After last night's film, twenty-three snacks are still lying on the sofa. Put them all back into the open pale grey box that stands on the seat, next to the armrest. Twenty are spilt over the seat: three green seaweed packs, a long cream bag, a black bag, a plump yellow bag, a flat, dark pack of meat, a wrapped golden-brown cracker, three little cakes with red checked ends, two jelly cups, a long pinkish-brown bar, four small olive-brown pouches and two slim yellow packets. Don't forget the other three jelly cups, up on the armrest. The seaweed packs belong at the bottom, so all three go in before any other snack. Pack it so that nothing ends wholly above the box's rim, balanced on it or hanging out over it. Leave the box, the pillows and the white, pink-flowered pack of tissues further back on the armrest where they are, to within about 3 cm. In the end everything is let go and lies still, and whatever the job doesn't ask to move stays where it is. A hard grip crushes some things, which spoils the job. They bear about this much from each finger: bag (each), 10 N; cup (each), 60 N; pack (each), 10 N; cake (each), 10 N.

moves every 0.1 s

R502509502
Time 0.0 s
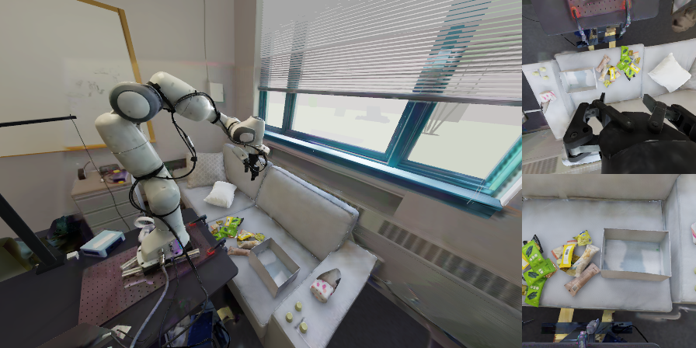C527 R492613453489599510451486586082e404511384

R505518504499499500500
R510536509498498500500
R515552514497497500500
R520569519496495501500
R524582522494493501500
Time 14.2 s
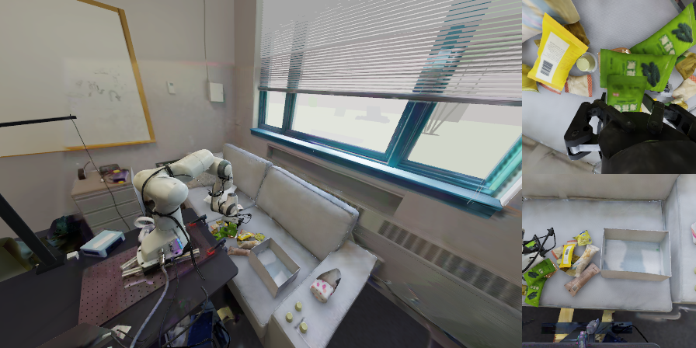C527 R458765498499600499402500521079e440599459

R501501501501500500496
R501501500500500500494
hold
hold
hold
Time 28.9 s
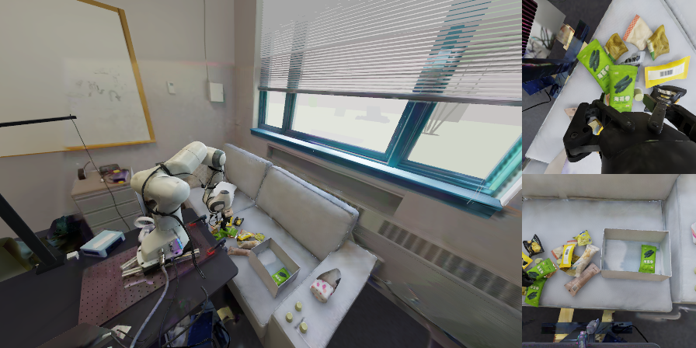C527 R447753486500600499526501597082e430585463

R500503501
hold
hold
hold
hold
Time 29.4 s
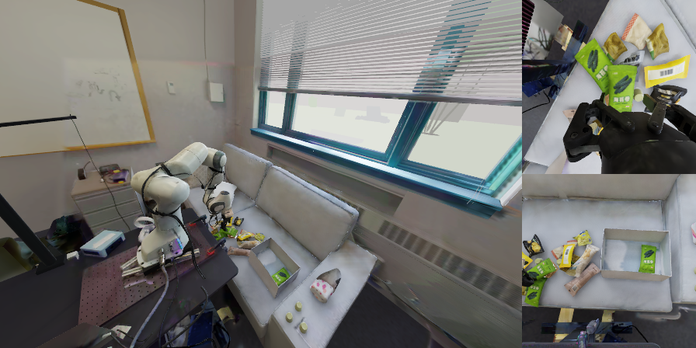C527 R447754487500600500527500596082e431586463

hold
hold
hold
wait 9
R501501500499500503500
R502504501498500506500
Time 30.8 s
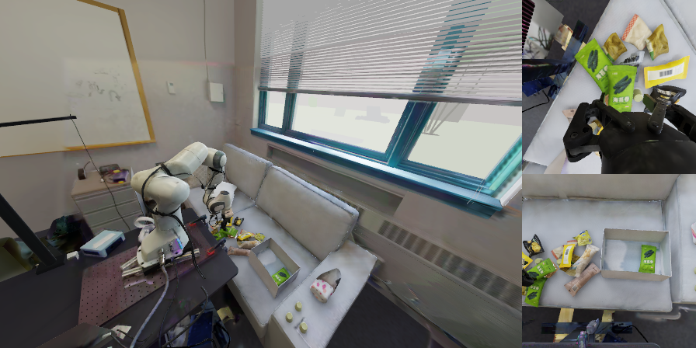C527 R447754487500600500526500597082e431586463

R502506501497500507500
R504508503497500509500
R506510504497500510500
R506511505497500509500
R505513504497500507500
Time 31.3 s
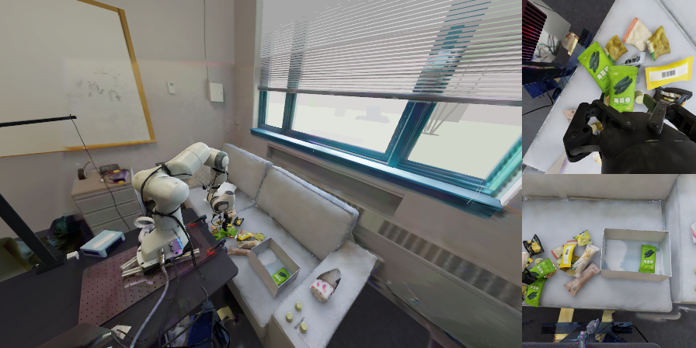C527 R448755487490599497526506596082e435586461

R502515503498500504500
R500518502
R499520500
R499521500
R499521501
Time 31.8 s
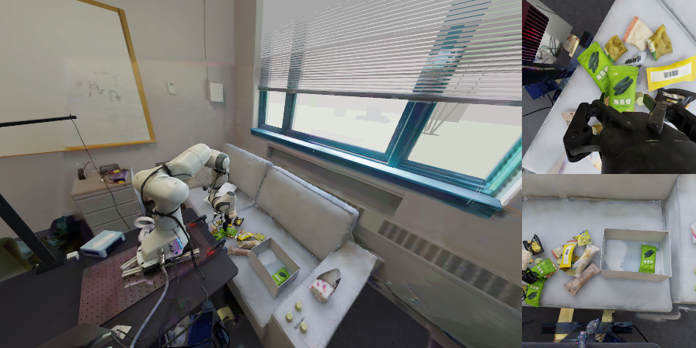C527 R448757487488599496526507596082e436589461

R500520502
R500520502
R499521502
R499520502
R499519502
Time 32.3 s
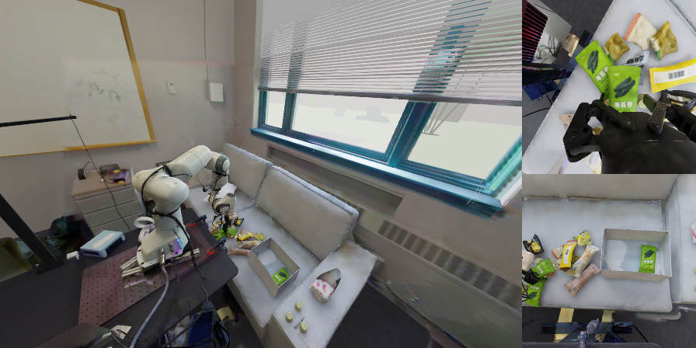C527 R448761487488599495526508596082e436592461

R499518502
R499518503
R499519503
R499517503
R499517502
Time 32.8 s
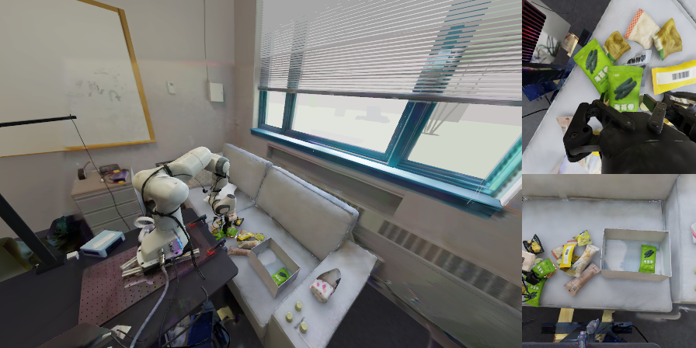C527 R448763487488599495526508596082e436595461

R499517502
R499517502
R499517502
R499515502
R499514502
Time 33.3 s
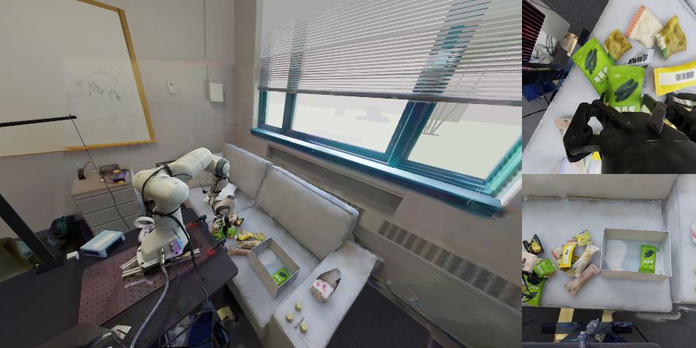C527 R448766487488599495526508596082e436597461

R499512502
R499511503
R499510503
R499510502
R499509501
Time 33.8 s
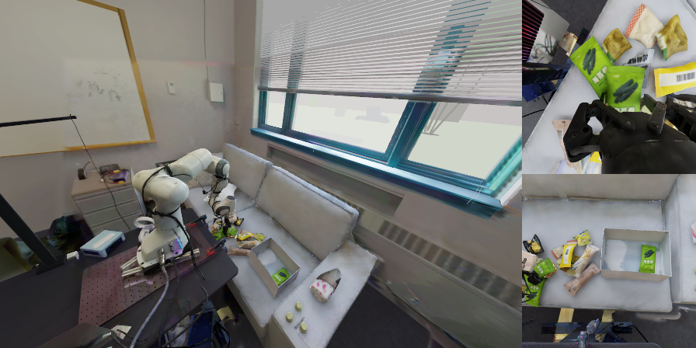C527 R447767487488599496525507596082e436598461

R499507500
R500504500
hold
hold
R501498500
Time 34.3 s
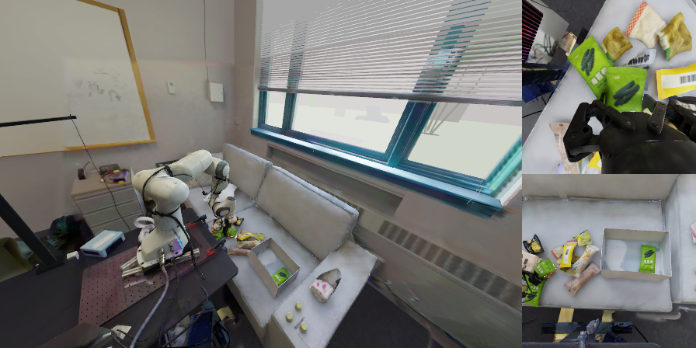C527 R447769487488599495525508596082e436600461

R501498499
R501498499
R501498499
R501498499
R500498499
R500498499
R499498499
R500498499
R500498499
R500498499
R499498500
R499498500
R499498499
R499499499500500500495
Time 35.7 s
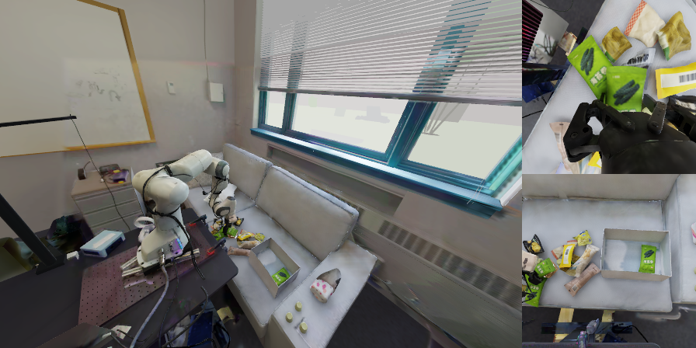C527 R447769487488599495526508596082e436600461

R499499499500500500495
hold
hold
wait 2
R501493500
R501485501
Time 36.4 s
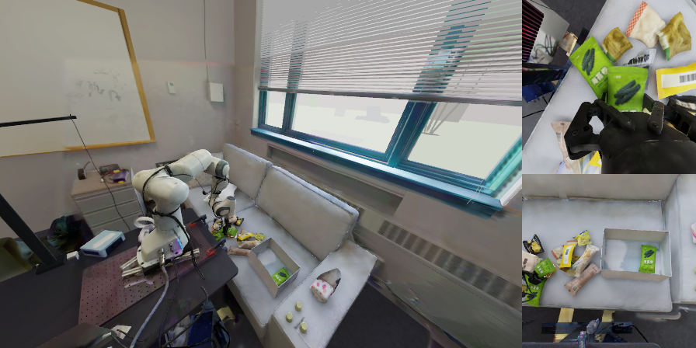C527 R447768487488599495526508596078e436598461

R502471501
R503460502
R506445499501497501500
R508434496502495501500
R519425486504490503500
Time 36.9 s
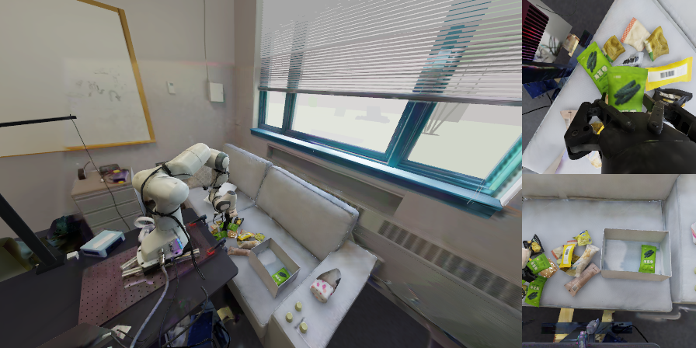C527 R449753488488599496524507597078e437585459

R528420477505485504500
R544428463507481505500
R553438453509478506500
R560457446510476507500
R564473443511475507500
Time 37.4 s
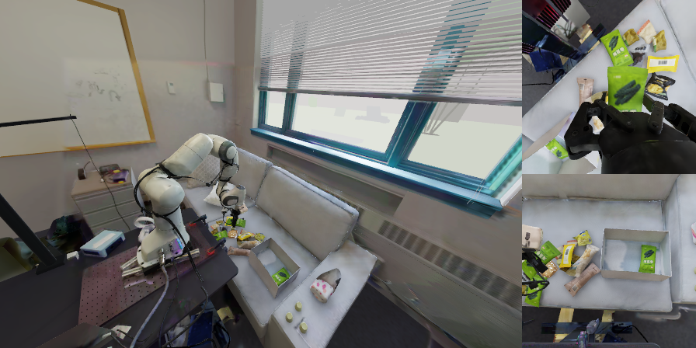C527 R465733476486599500504501600078e450565446

R566486444513474506500
R567494448514473505500
R567498451515473504500
R569499454515473503500
R572500457515474502500
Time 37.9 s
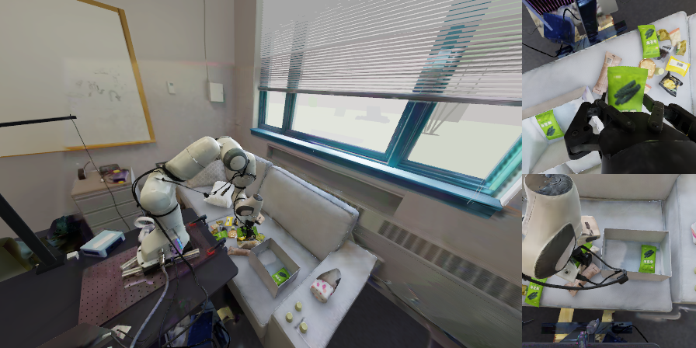C527 R492728449478597507470486594078e472562415

R575502458515475502500
R577505459515477501500
R579509459514479500500
R573526465513482500500
R566543471512485499500
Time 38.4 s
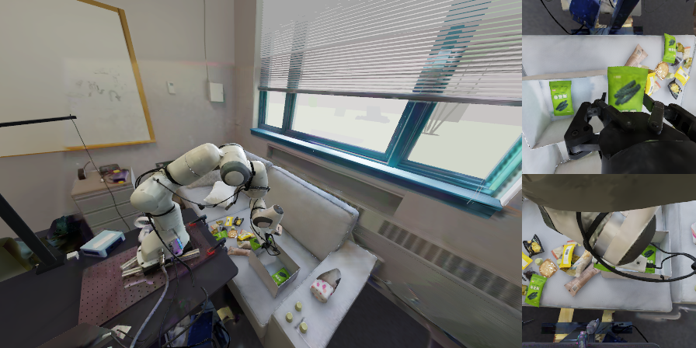C527 R516727428473595513448474581078e480567393

R547562487509490499500
R531577500507494499500
R519580509506497499500
R514579511504498498500
R515570508504498498500
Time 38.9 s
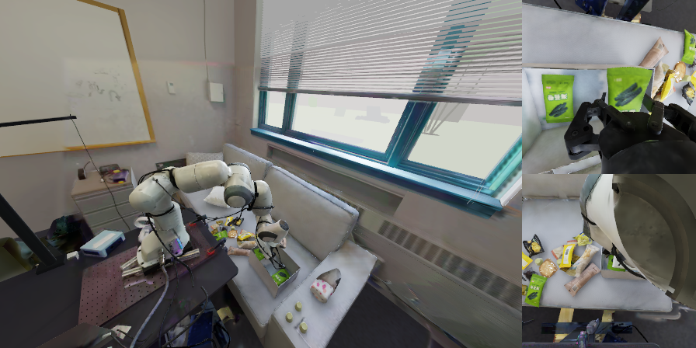C527 R521749425470594516445469577078e484588389

R518562506503498497500
R519552503502498496500
R518545502502498496500
R517536501502498497500
R515530501502498497500
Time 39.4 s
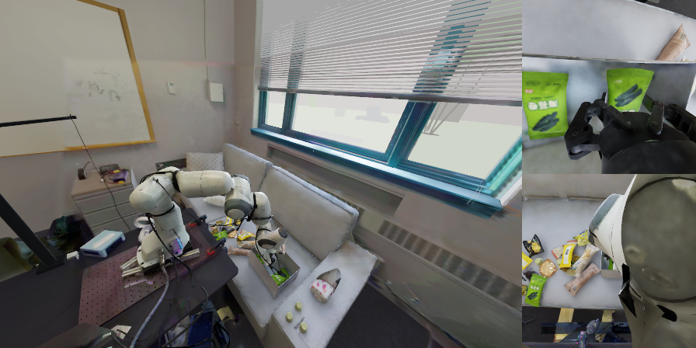C527 R522763426471594517444468577078e484602390

R514522500501498497500
R513516500501498497500
R512512500501498498500
R511510500
R511509500
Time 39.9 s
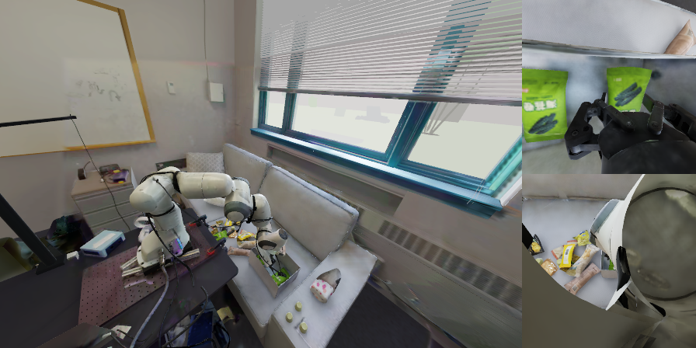C527 R523766426471594517444469576078e483606391

R510509499
R508509499
R506507500
R504504500
R502501501
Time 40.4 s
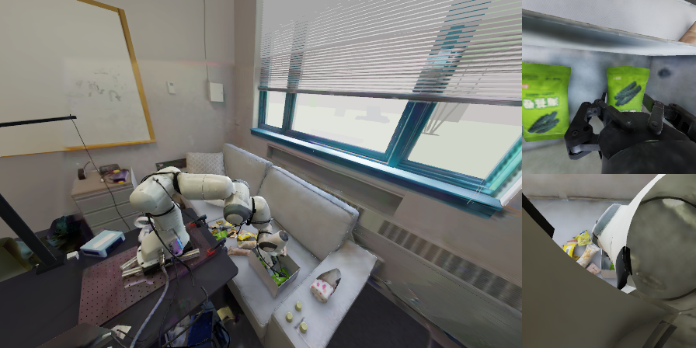C527 R525768425472594517442469575078e483609391

R501499501
R500497501
R499497501
R499497501
R498497501
R499497500
R499497500
R499497500
R499498500
R499498500
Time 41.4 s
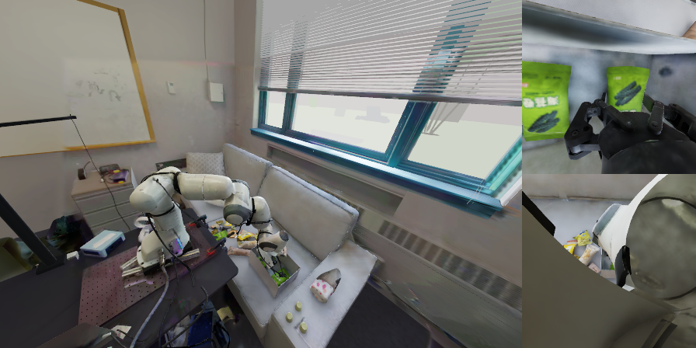C527 R526768426472594518442469575078e483610391

R499498500
R499498500
R499498500
R498498500
R498499500
R498499500500500500505
R499500500500500500505
R500492500
R501484500
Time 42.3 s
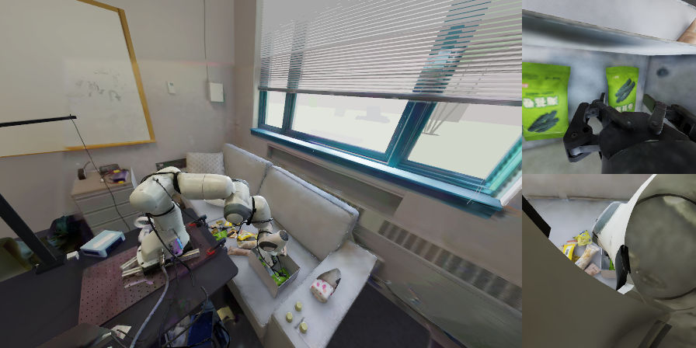C527 R525767426472594518442469575082e483607391

R501468500
R501455499
R500436499
R498423498
R494412507495501495500
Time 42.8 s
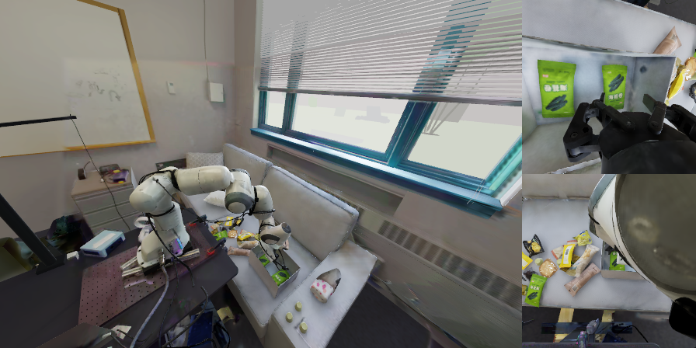C527 R527750426472595517441469575082e484591392

R489407517490501492500
R483415531485501488500
R479425540481501485500
R480440539482500485500
R484452536485500486500
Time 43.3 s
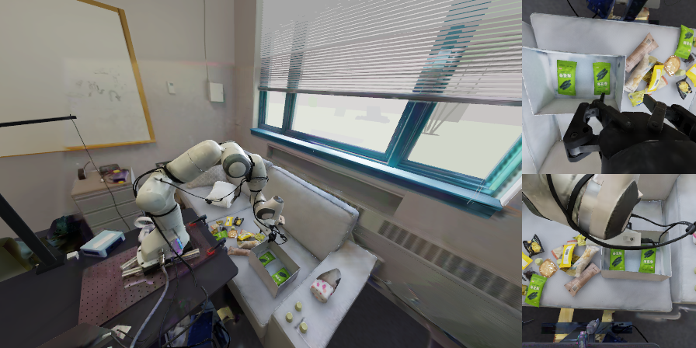C527 R522722440484599501438489578082e476563408

R491466523489500489500
R498477512493501492500
R503489502496501494500
R506496497498501496500
R507501497499501497500
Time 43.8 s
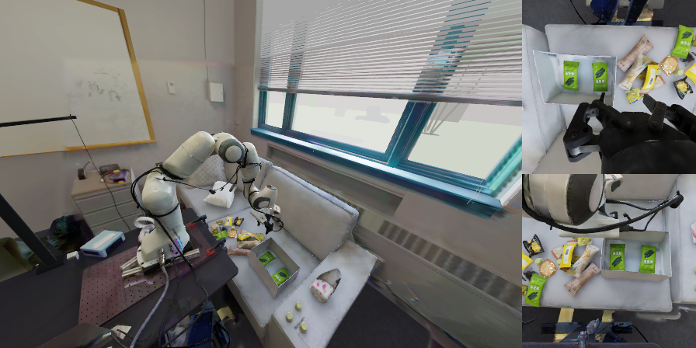C527 R519714444489599493437498578082e468555418

R507502499499501497500
R507502502500501497500
R506502503500501497500
R505502503
R504503502
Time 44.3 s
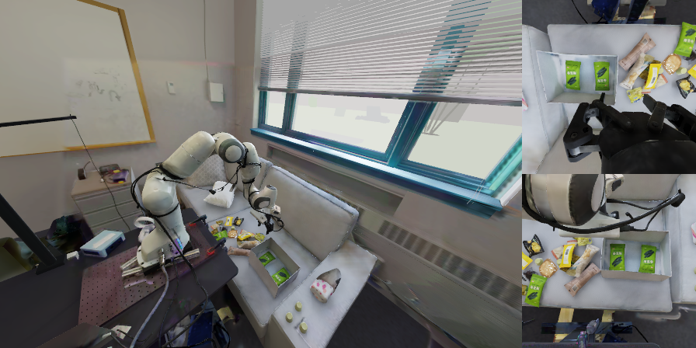C527 R520714444491599493438500578082e468555418

R502503501
R501503501
R501503500
R501503500
R501503500
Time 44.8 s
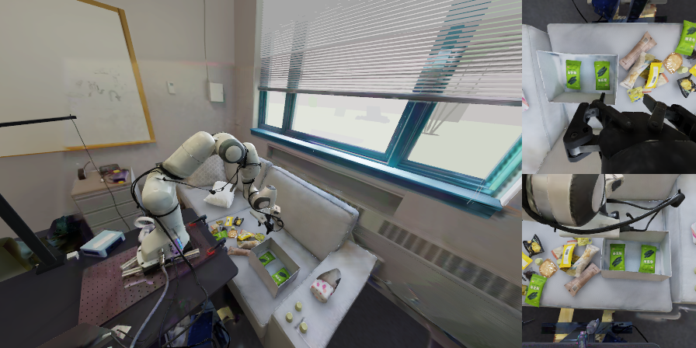C527 R521714444492599493438501579082e468555418

R501502501
R501501502
R501500502
R501500502
R501500502
R501500502
hold
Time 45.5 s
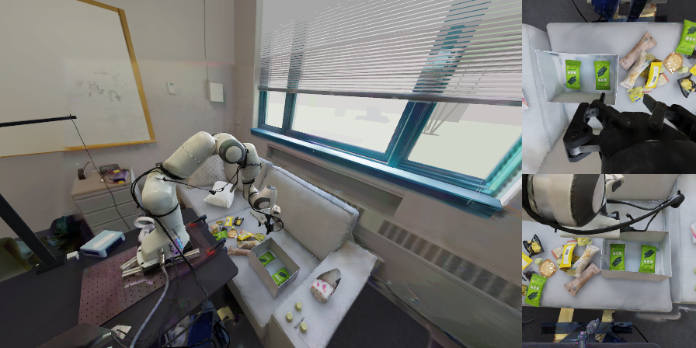C527 R521715444492599493438500579082e468555418

hold
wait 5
R492503503
R483506506
R467512513500502501500
R453517517500504500500
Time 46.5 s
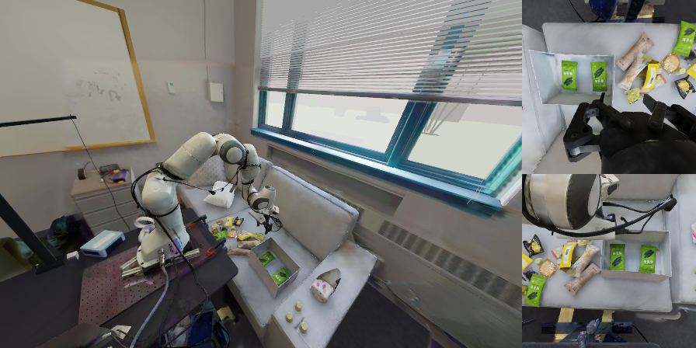C527 R517717447491599494438499579082e468557420

R436522524500506500500
R425525527500508500500
R419527529500510501500
R418527529501511501500
R419527527501512501500
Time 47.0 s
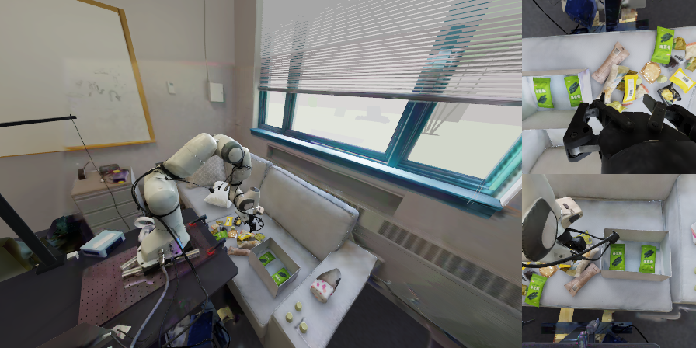C527 R492727458488599495444497583082e464560429

R421527526500513500500
R422527524500513500500
R423527525500512500500
R424528524500511500500
R425530523499510500500
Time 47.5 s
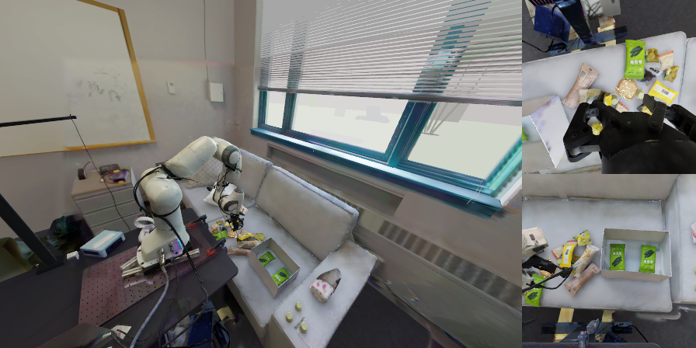C527 R458738472484599499456494590082e456570444

R436535518499508499500
R446540516499506498500
R465543510499505498500
R478545506499504498500
R492538502499503498500
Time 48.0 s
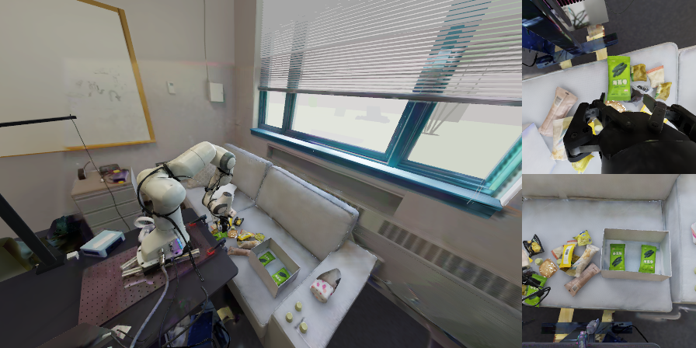C527 R438751478483598499460494591082e447582454

R499531500500503497500
R504520499500502497500
R505511499500502497500
R505505498499502498500
R505501498
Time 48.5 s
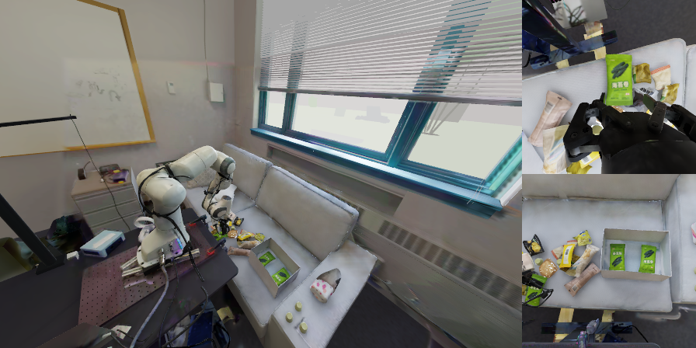C527 R438758479483599500461494592082e447589455

R504500497
R503500496
R502500496
R502500496
R502500497
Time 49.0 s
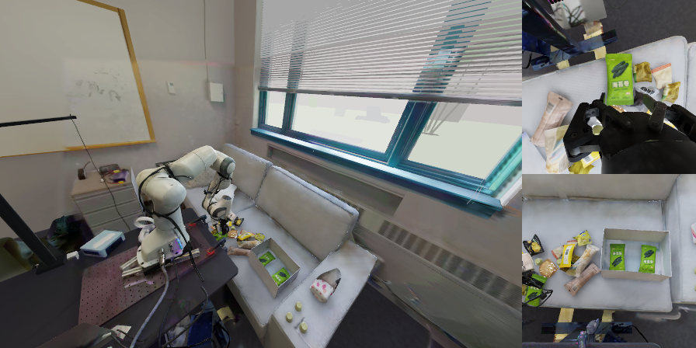C527 R438758479484599499462495593082e446589455

R502499497
R502499498
R501499499
hold
hold
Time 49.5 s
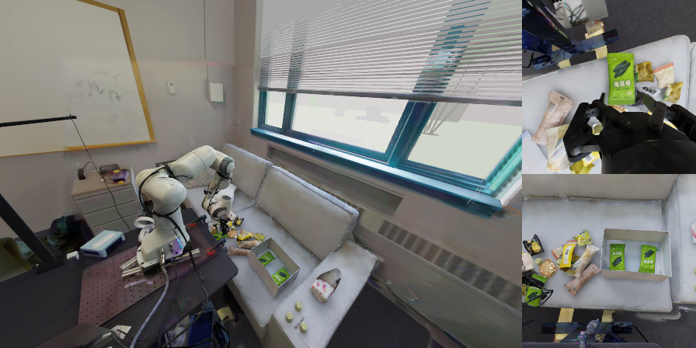C527 R439758478485599498462496592082e446589456

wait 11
R500501500500497503500
R500504501500494507500
R500506501500493508500
R500509502501494508500
R500511503501496506500
R497514503501497504500
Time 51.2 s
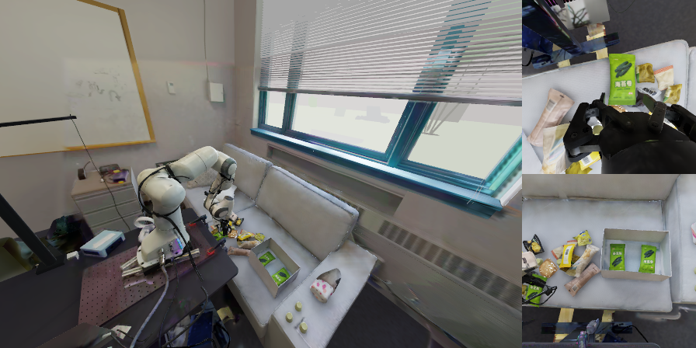C527 R439758477480598498459494591082e449590453

R495517503500497503500
R494518504500497503500
R494519504500497503500
R495520504500497503500
R496520504501497502500
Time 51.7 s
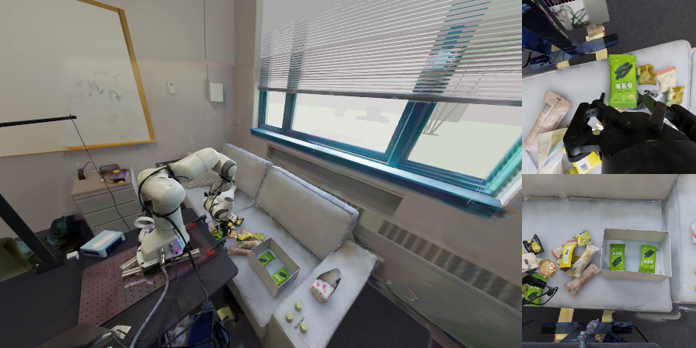C527 R438761477479598498459493591082e450592453

R496520504501497502500
R496519504501497502500
R496519504501497502500
R496520504501497502500
R496520504501497502500
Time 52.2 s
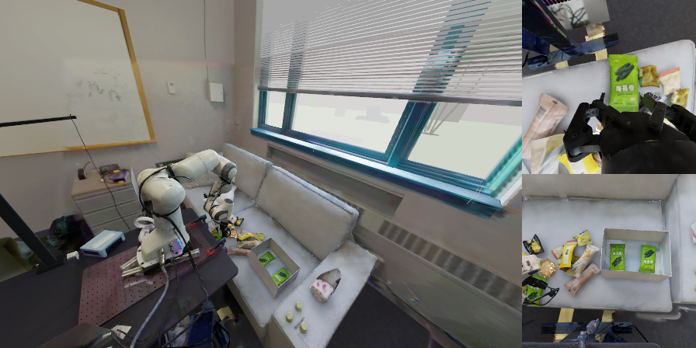C527 R437764477479598498459493591082e450596453

R497518504
R497518504
R497519504
R497516504
R497516504
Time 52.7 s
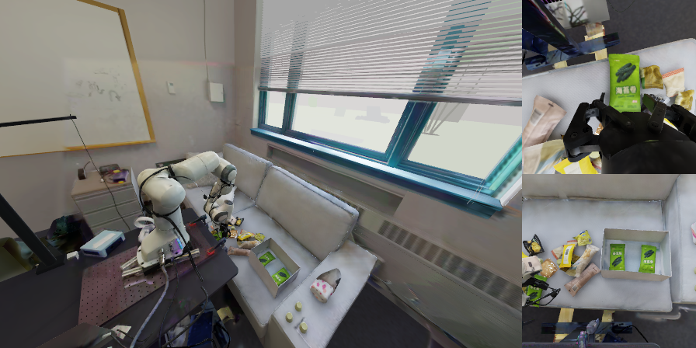C527 R437767477479598498459493591082e449599453

R497516504
R497516504
R497517504
R497515504
R497513504
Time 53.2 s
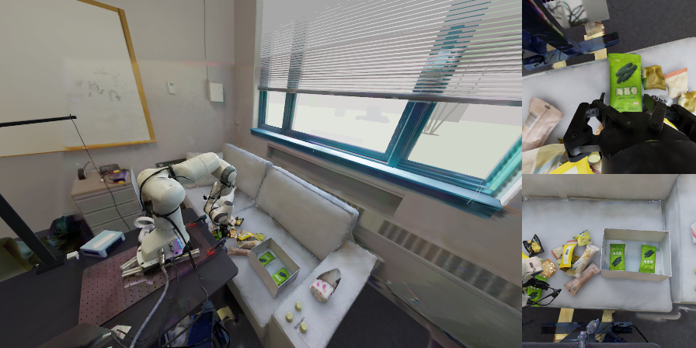C527 R436769477478598498459493591082e449601453

R497511504
R498510504
R498509502
R499507501
R499504500
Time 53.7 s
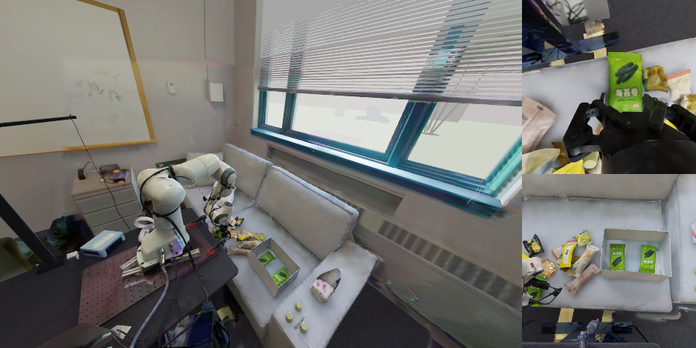C527 R436772478478598498456492590082e449603453

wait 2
R500498500
R500497500
R500497499
R500497499
R500498499
R500498499
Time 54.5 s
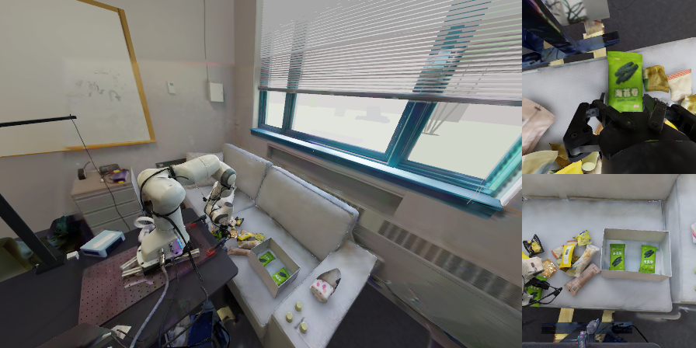C527 R436773478477597498457492590082e449604453

R500498499
R500498499
R500498499
R499498499
R499498499
R500498499
R500498499
R500498499
hold
R500499500499500499495
R501500500500500499495
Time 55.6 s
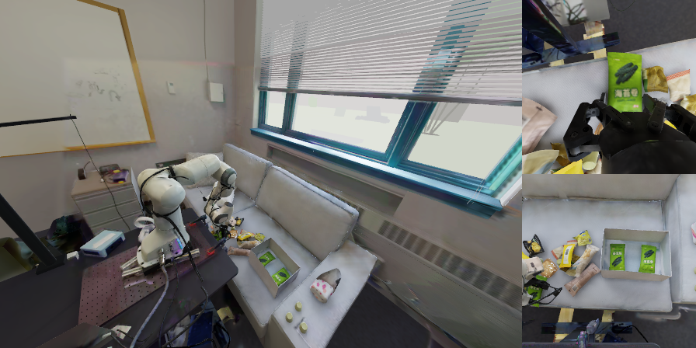C527 R436772478477597498456492590079e449604453

hold
hold
hold
hold
R501501500500501499505
R501501500500501499505
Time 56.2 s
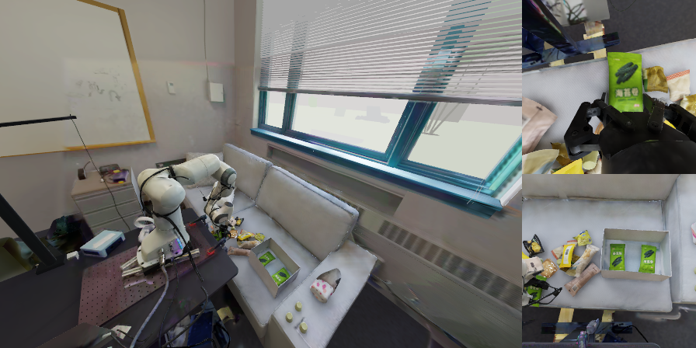C527 R436772478477597498456492590081e449603453

R501501500500501499496
R501501500500501499494
hold
hold
hold
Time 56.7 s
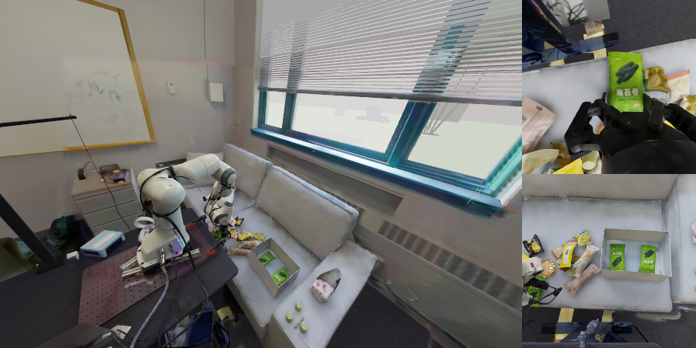C527 R436772478477597498456492589077e449603453

hold
R501501500500501500506
R500501500500500500506
R500501500500500500505
hold
